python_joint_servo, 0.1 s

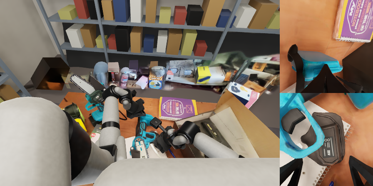R joints 6 36 -41 -119 11 61 -2, 376 -43 35, 29 29 -91, 72 -70 0, 70. L joints -1 -9 6 -90 33 87 3, 503 34 88, 14 -61 -78, 7 -78 62, 0. Torso joints 709. Base. Camera 62 62 702, 70 0 -72, 0 -100 0
right.servo_j([0.099, 0.620, -0.710, -2.080, 0.192, 1.068, -0.040])
right.gripper.move(0.070)
left.servo_j([-0.013, -0.151, 0.109, -1.566, 0.580, 1.523, 0.059])
left.gripper.move(0.000)
torso.move(0.709)
base.move(0.000, 0.000, 0.000)

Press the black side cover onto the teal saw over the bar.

right.servo_j([0.099, 0.603, -0.710, -2.068, 0.186, 1.070, -0.043])
left.servo_j([-0.003, -0.164, 0.115, -1.562, 0.569, 1.527, 0.080])
